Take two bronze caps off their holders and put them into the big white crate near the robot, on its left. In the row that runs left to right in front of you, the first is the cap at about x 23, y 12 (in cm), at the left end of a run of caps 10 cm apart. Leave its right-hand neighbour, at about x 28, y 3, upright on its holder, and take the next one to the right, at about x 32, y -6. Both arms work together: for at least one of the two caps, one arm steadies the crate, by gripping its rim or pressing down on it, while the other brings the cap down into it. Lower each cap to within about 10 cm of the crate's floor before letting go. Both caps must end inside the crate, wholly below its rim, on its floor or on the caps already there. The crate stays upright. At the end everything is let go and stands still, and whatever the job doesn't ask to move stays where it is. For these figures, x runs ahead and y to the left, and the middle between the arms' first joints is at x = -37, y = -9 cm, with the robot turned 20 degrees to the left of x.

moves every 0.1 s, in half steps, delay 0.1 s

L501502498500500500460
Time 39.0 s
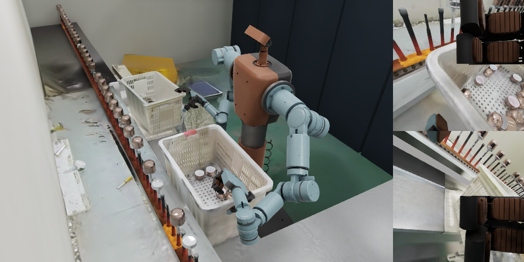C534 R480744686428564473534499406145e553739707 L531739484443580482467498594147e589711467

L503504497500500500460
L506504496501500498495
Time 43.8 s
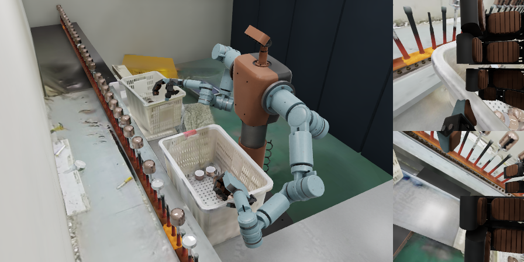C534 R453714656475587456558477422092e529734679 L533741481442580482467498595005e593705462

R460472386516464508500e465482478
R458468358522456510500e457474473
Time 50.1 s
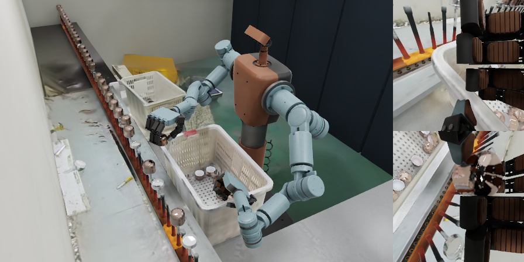C534 R469707535498597477582515556037e501700657 L533741481442580482467498595005e593705462

R613556468511468498490e511496489
R616570476516466498490e511496487
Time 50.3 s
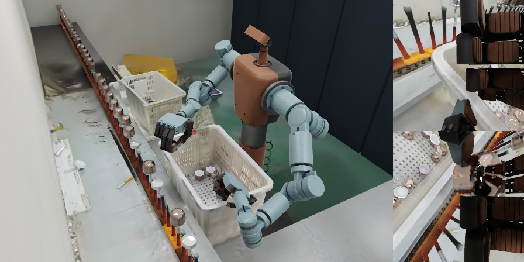C534 R481712531502598480574512566037e502700656 L533741481442580482467498595005e593705462

R616586488520466497490e511494487
R611598502526470495490e511496487
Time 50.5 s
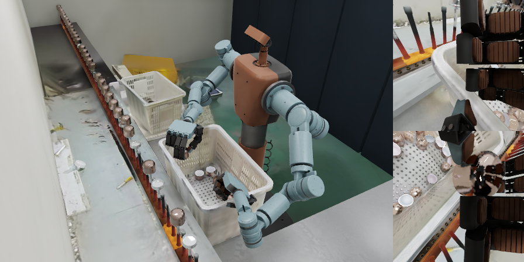C534 R494721529506599487565506576037e504699654 L533741481442580482467498595005e593705462

R603608516530474494490e514496486
R596612528533476493490e514496486
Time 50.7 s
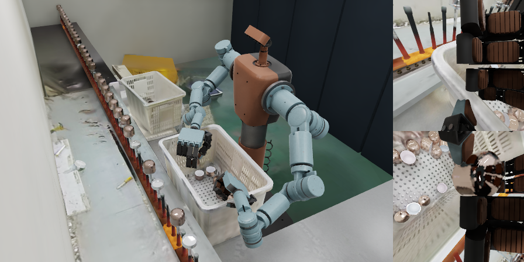C534 R506732530510600498556496582037e505699653 L533741481442580482467498595005e593705462

R581618541534480494490e514496486
R564620552537486497490e516498487
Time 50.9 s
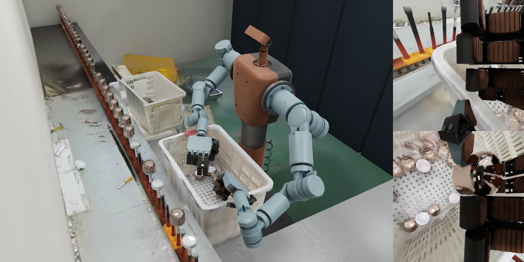C534 R516744533513598512549483586037e506698652 L533741481442580482467498595005e593705462

R547618561539490498490e516498487
R533612566539496498490e516498487
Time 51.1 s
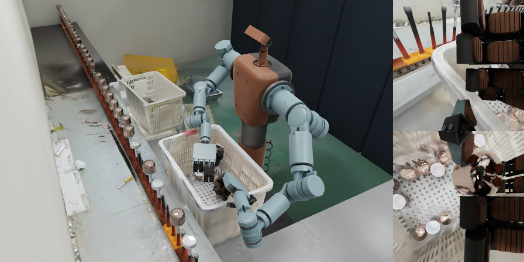C534 R523757539514596526544470585037e508698650 L533741481442580482467498595005e593705462

R515606572538502502490e515500489
R498594572536504507490e516504491
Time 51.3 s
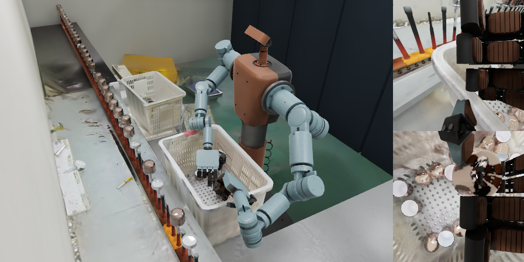C534 R526769547516590540543457579037e509697649 L533741481442580482467498595005e593705462

R486584570532506510490e515506493
R483572566529510507490e514502492
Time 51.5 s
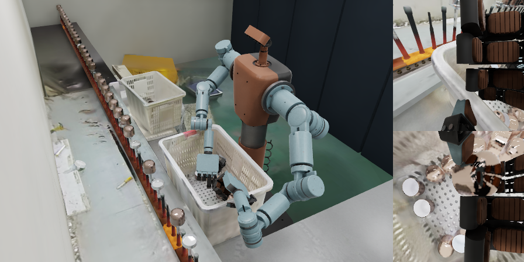C534 R525779555514585551546448572037e511697648 L533741481442580482467498595005e593705462

R472562562526512510490e512500492
R470552555522512509490e511500494
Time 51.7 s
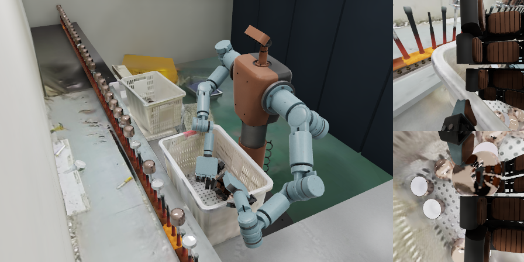C534 R524786562515579560551442564037e512698647 L533741481442580482467498595005e593705462

R470540546520510510490e511500494
R471532538514512509490e508500495
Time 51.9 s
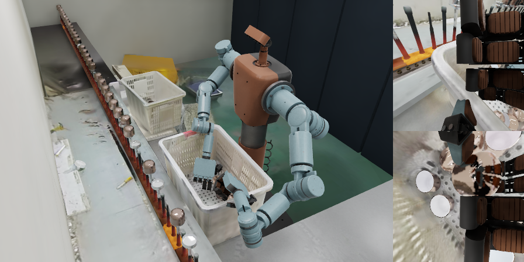C534 R520791567515574565555439557037e513698646 L533741481442580482467498595005e593705462

R476524529510510508490e506500496
R481516521508506507490e505502498
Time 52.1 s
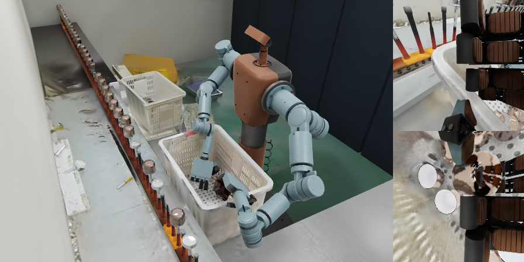C534 R517794571516572568560438551037e514698646 L533741481442580482467498595005e593705462

R489508511505504504490e503502499
R496502505e500500500
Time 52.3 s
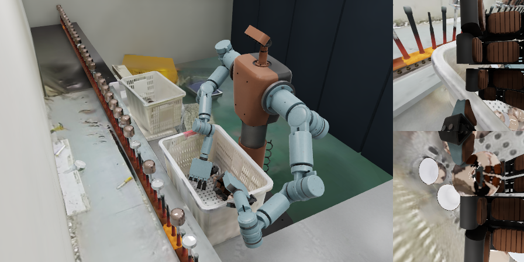C534 R515796573516570569562438548037e514698645 L533741481442580482467498595005e593705462

hold
hold
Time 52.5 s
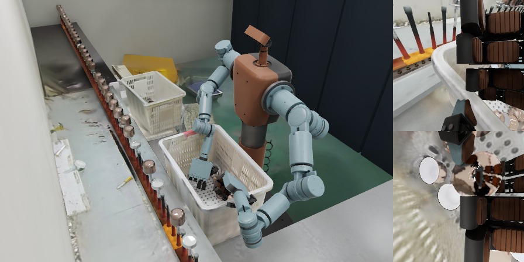C534 R515796573516570570562438548037e515698645 L533741481442580482467498595005e593705462

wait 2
R500500500500500500540
R500500500500500500540
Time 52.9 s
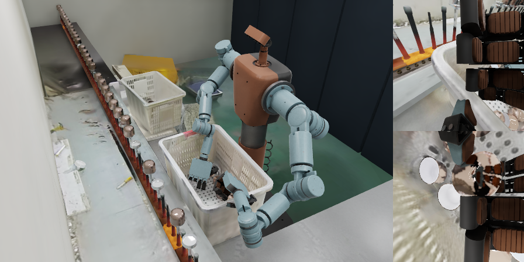C534 R515796573516570570562438548037e515698645 L533741481442580482467498595005e593705462

R500500500500500500540
R500500500500500500514
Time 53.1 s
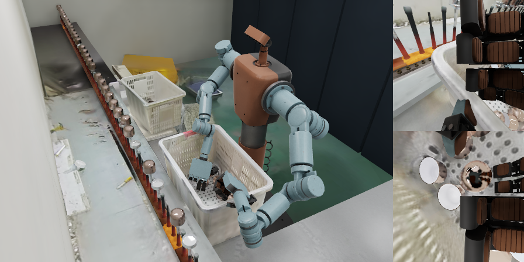C534 R515796573516570570563438548068e515698645 L533741481442580482467498595005e593705462

R500500500500500500507
hold
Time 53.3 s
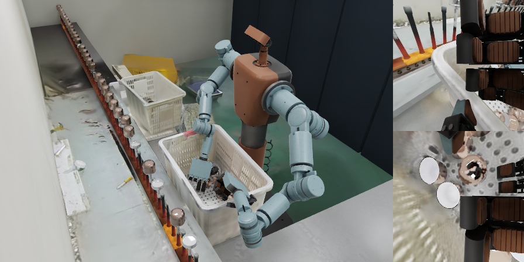C534 R515796573516570570563438548076e515698645 L533741481442580482467498595005e593705462

hold
hold
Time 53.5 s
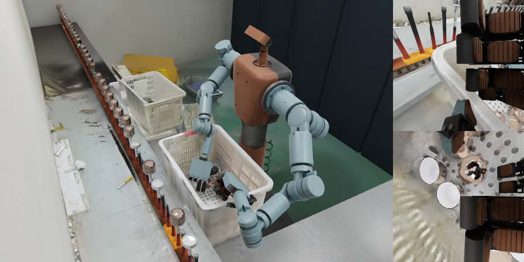C534 R515796573516570570563438548076e514698645 L533741481442580482467498595005e593705462

hold
R492480499495496502506
R485460501490494505506
R467432502485490511509
